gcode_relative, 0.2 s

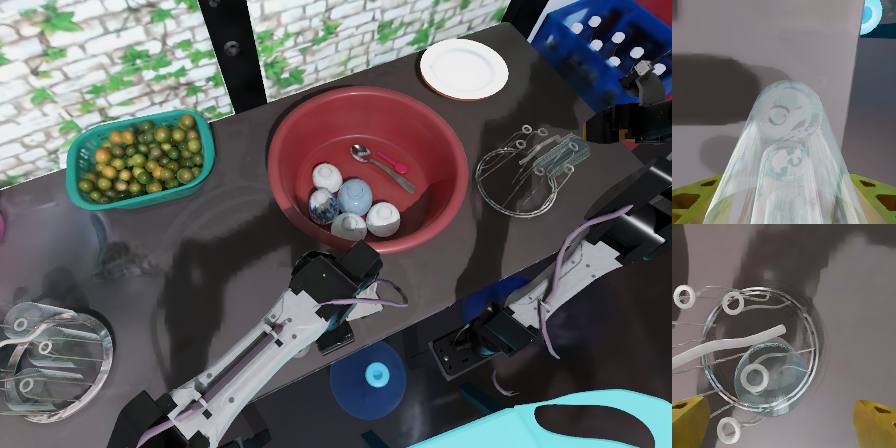R 240 -671 216, 46 5 -89, -27 -94 -19, 74. L 150 -26 106, -1 2 -100, -100 0 1, 55. Camera 41 4 808, 37 -17 -91, -41 -91 0

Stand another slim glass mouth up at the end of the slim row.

T1 G91 G1 X-0.5 Y-0.2 Z0.8 A0.2 B0.1 C-0.1 S72.4
T2 G91 G1 X-0.3 Y-0.1 Z0.6 A0.0 B0.0 C0.0 S44.5
